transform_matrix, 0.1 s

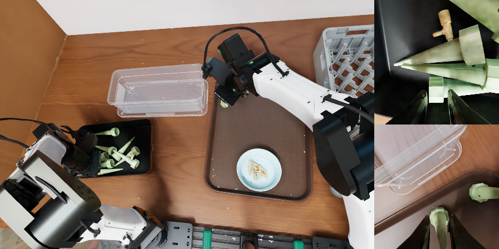R 422 84 82, 26 42 -87, 85 -53 0, 18. L 162 484 41, -3 15 -99, 21 -97 -15, 20. Camera 40 24 754, 37 22 -91, 10 -98 -19
right matrix: 0.460 0.848 0.263 0.422 0.734 -0.530 0.424 0.084 0.499 -0.002 -0.867 0.082; gripper: 0.018
left matrix: 0.977 0.213 -0.030 0.162 0.215 -0.965 0.147 0.484 0.003 -0.150 -0.989 0.041; gripper: 0.020

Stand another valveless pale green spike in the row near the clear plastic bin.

right matrix: 0.465 0.848 0.256 0.419 0.739 -0.530 0.416 0.082 0.488 -0.004 -0.873 0.077; gripper: 0.034
left matrix: 0.976 0.214 -0.039 0.161 0.217 -0.965 0.144 0.483 -0.007 -0.149 -0.989 0.040; gripper: 0.006
